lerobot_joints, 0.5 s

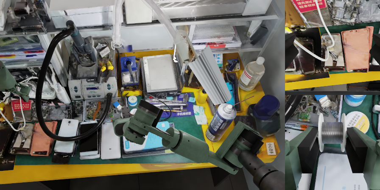R joints 150 -103 -134 -86 14 102 52, 427 58 78, 54 19 -82, 33 -95 0, 28. L joints 43 70 -82 -110 -54 142 -56, 415 453 177, 2 0 -100, 4 -100 0, 75. Camera 12 -50 941, 52 6 -85, 11 -99 0
{"right_j1.pos": 150.1, "right_j2.pos": -103.4, "right_j3.pos": -134.3, "right_j4.pos": -85.7, "right_j5.pos": 14.4, "right_j6.pos": 101.9, "right_j7.pos": 52.2, "right_grip.pos": 38, "left_j1.pos": 42.7, "left_j2.pos": 70.2, "left_j3.pos": -81.9, "left_j4.pos": -110.3, "left_j5.pos": -54.3, "left_j6.pos": 142.1, "left_j7.pos": -55.7, "left_grip.pos": 100}

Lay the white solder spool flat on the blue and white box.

{"right_j1.pos": 150.4, "right_j2.pos": -103.7, "right_j3.pos": -132.8, "right_j4.pos": -87.5, "right_j5.pos": 14.1, "right_j6.pos": 104.1, "right_j7.pos": 51.6, "right_grip.pos": 29, "left_j1.pos": 42.7, "left_j2.pos": 70.2, "left_j3.pos": -81.9, "left_j4.pos": -110.3, "left_j5.pos": -54.3, "left_j6.pos": 142.1, "left_j7.pos": -55.7, "left_grip.pos": 100}
